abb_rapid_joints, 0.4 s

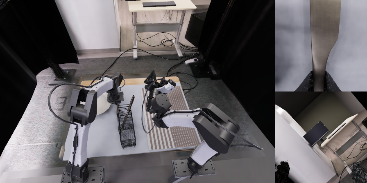R joints 42 92 41 75 55 25, 379 -131 312, 93 -27 24, -3 -73 -69, 75. L joints -22 130 101 -57 1 -22, 417 113 30, 6 -5 -100, 0 -100 5, 14. Camera -125 11 815, 63 -4 -78, -8 -100 -1
T_ROB_R: MoveAbsJ [41.6,92.2,40.5,75.5,55.0,25.5], vmax, fine, tool0;
T_ROB_R: g_MoveTo 75.1;
T_ROB_L: MoveAbsJ [-21.6,129.6,101.4,-57.5,1.3,-22.4], vmax, fine, tool0;
T_ROB_L: g_MoveTo 13.7;

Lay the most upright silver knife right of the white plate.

T_ROB_R: MoveAbsJ [39.9,93.7,41.0,74.9,54.8,24.4], vmax, fine, tool0;
T_ROB_R: g_MoveTo 78.5;
T_ROB_L: MoveAbsJ [-21.7,129.1,97.9,-54.2,-2.1,-22.6], vmax, fine, tool0;
T_ROB_L: g_MoveTo 0.0;
